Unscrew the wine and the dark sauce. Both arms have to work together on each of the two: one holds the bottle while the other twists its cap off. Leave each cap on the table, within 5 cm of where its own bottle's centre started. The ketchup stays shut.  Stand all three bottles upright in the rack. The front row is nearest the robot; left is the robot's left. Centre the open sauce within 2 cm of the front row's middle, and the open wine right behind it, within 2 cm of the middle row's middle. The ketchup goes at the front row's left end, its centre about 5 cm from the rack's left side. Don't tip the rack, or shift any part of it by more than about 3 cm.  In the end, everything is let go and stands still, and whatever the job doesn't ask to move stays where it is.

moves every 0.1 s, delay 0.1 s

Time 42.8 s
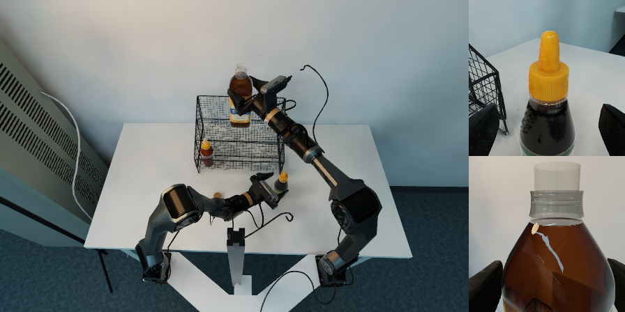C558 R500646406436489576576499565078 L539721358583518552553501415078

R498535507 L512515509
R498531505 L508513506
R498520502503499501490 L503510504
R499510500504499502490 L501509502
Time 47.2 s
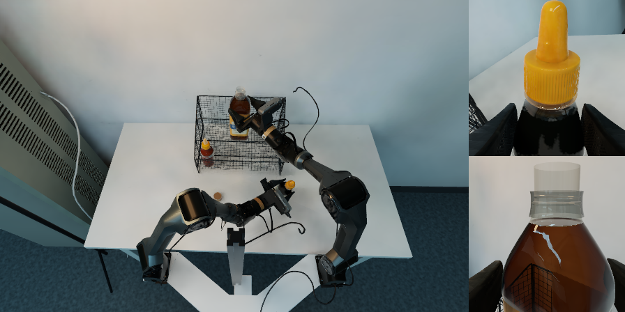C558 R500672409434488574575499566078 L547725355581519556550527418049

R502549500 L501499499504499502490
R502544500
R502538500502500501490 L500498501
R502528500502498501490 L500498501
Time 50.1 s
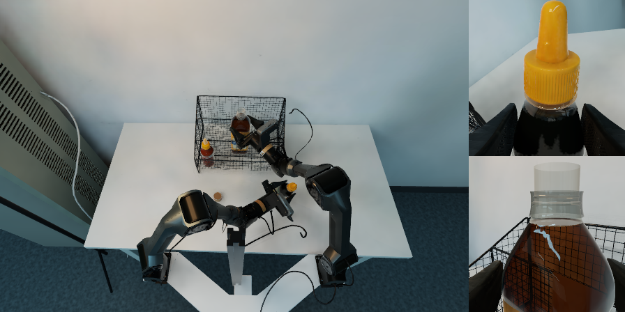C558 R501696409435487575576500565078 L548725354580519557550532419049

R501514500497501496522
R500515499497501496518
R499545502489502491500
R497570506483502486500
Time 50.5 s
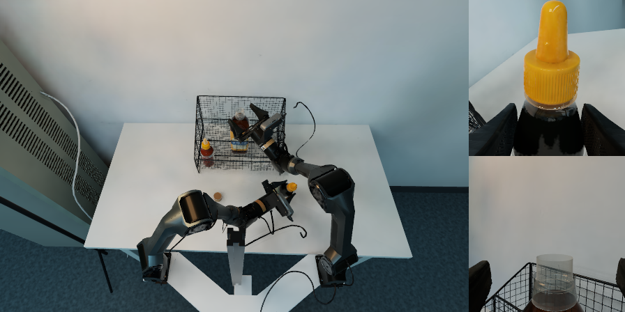C558 R501680408437469571575498566098 L548725354580519557550532420049

R496575507481502485500
R496576507481502484500
R497571505481501485500
R498566504481501485500
R502558499481501485500
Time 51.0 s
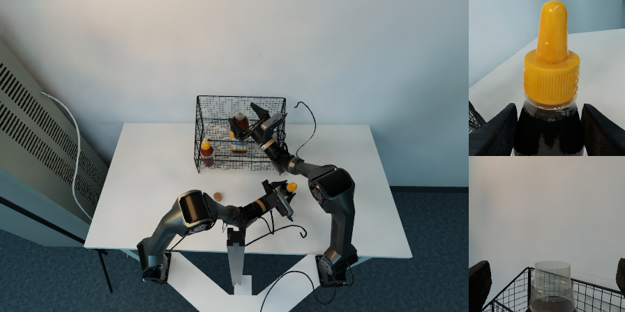C558 R502679408438467571576497565098 L548725354580519557550532420049

R505553495480501485500
R509550492479501485500
R511549490478500484500
R514556489473502482500
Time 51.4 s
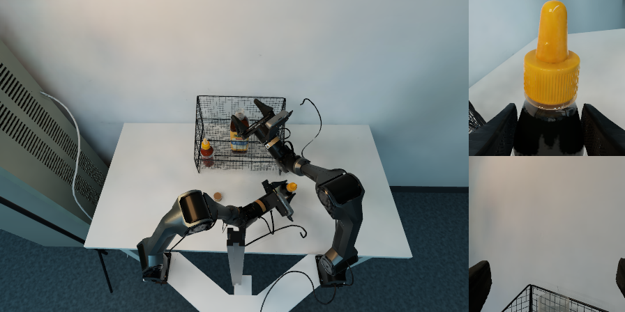C558 R505669403438464570576497565098 L548725354580519557550532420049

R516563489468505480500
R519574488460508477500
R523582486455510476500
R528590482450512477500
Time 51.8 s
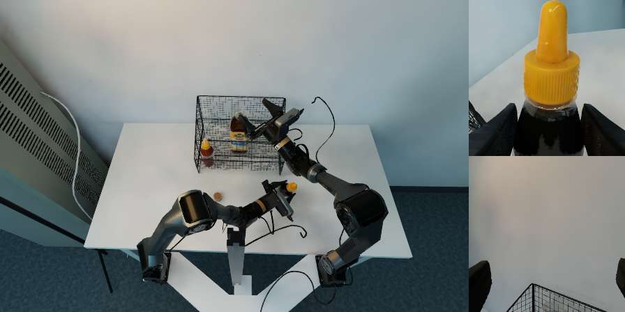C558 R511662395439475575577501563098 L548725354580519557550532420049

R531596477447513478500
R535602471444513479500
R538606465442513479500
R540608458440512480500
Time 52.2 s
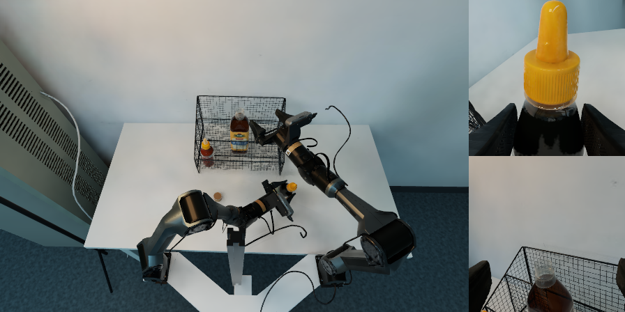C558 R521664386447505585584515551098 L548725354580519557550532420049

R542609452439512480500
R542606447440512481500
R542600442441512482500
R542596440442512482500
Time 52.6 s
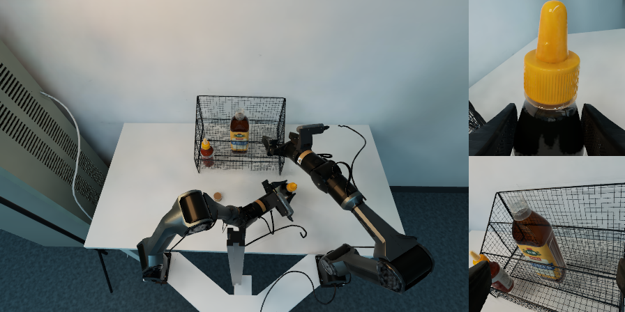C558 R532676374458543580590531531098 L548725354580519557550532420049

R542592437442511481500
R541588438444510481500
R539584437446509482500
R534578442451508483500
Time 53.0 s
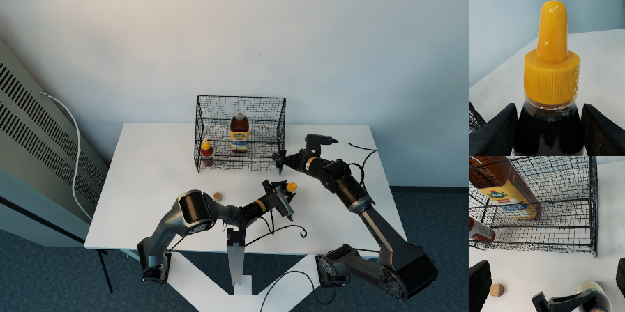C558 R540687361468572562593535507098 L548725354580519557550532420049

R529573445455506484500
R522567456463503486500
R517565465469501487500
R514560469473500487500
